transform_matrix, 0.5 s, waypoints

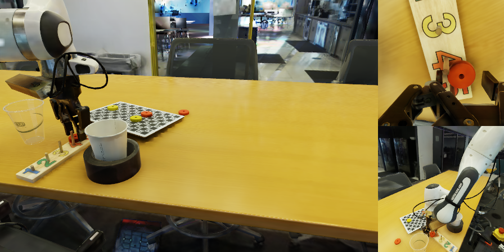R 445 159 25, 0 0 -100, 22 98 0, 52. Camera -8 -364 349, 83 34 -44, 38 -93 -1
matrix: -0.976 0.219 0.002 0.445 0.219 0.976 0.002 0.159 -0.002 0.002 -1.000 0.025; gripper: 0.052

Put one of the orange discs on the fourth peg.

matrix: -0.976 0.219 0.001 0.443 0.219 0.976 0.000 0.158 -0.001 0.000 -1.000 0.025; gripper: 0.000
